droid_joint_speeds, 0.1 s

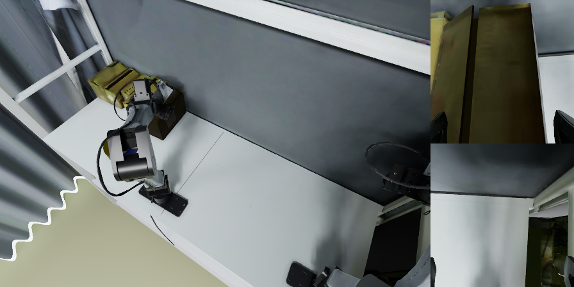R joints -12 76 99 -83 -5 -12, 274 -350 309, 50 -1 -87, 2 -100 2, 98. L joints 40 73 47 -16 16 38, 308 507 149, 71 24 -66, 4 -95 -31, 81. Camera -173 -26 851, 49 28 -83, 49 -87 0

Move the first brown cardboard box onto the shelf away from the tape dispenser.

[0.00, 0.00, 0.00, 0.00, 0.00, 0.00, 0.00, 0.00, 0.02, 0.01, -0.02, 0.00, 0.00, 0.16]
